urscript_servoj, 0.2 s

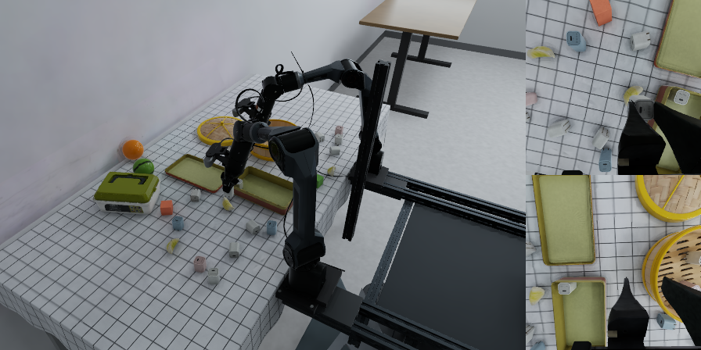R joints 29 105 -86 -8 58 36, 380 -119 120, 27 -3 -96, -5 -100 2, 49. L joints -33 96 -68 16 54 -54, 327 147 101, 29 8 -95, 21 -98 -2, 29. Camera -213 932 875, 37 -70 -61, -88 -47 1
servoj([0.5067, 1.8314, -1.4964, -0.1398, 1.0095, 0.6369]) # right
rq_move(130) # right
servoj([-0.5696, 1.6816, -1.1844, 0.2816, 0.9407, -0.9424]) # left
rq_move(180) # left

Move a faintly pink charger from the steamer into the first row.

servoj([0.3150, 1.6506, -1.2636, -0.0444, 0.9126, 0.3832]) # right
rq_move(114) # right
servoj([-0.6871, 1.7437, -1.2948, 0.2801, 0.9703, -0.9106]) # left
rq_move(211) # left
